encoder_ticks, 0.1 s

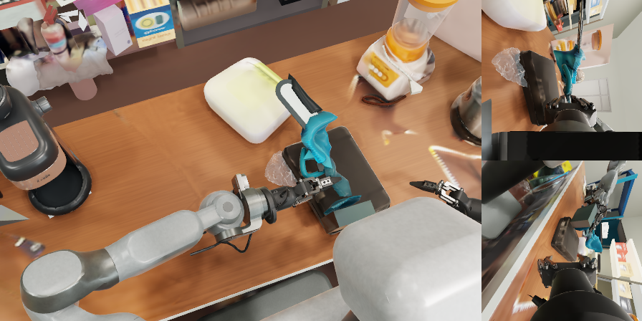R joints -5 -54 -74 125 -44 39 34, 233 -362 90, 71 54 -45, 36 27 89, 89. L joints 152 52 -99 -116 -156 9 6, 322 -187 137, 0 -98 -22, -13 -22 97, 21. Camera 14 179 1172, 39 -16 -91, -39 -92 0
1989,1436,1205,3471,1547,2492,2430,89,3775,2637,918,725,271,2155,2111,21

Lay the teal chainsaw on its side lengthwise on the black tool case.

1989,1436,1205,3471,1547,2492,2430,89,3793,2666,910,758,254,2166,2132,0
